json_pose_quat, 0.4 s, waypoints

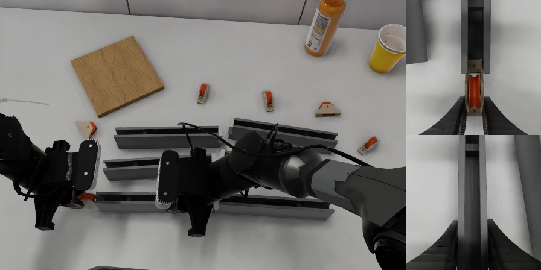R 234 47 37, -5 57 -82, 100 8 -1, 21. L 220 215 44, -1 -24 -97, -100 -9 3, 14. Camera 25 -23 687, 47 5 -88, 10 -100 0
{"right": {"position": [0.234, 0.047, 0.037], "rotation": [0.225, -0.647, -0.700, -0.202], "gripper": 0.021}, "left": {"position": [0.220, 0.215, 0.044], "rotation": [0.091, 0.736, -0.667, 0.077], "gripper": 0.014}}

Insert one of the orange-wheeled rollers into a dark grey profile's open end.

{"right": {"rotation": [0.225, -0.650, -0.698, -0.200], "gripper": 0.000}, "left": {"position": [0.223, 0.206, 0.039], "rotation": [0.088, 0.732, -0.671, 0.079], "gripper": 0.000}}
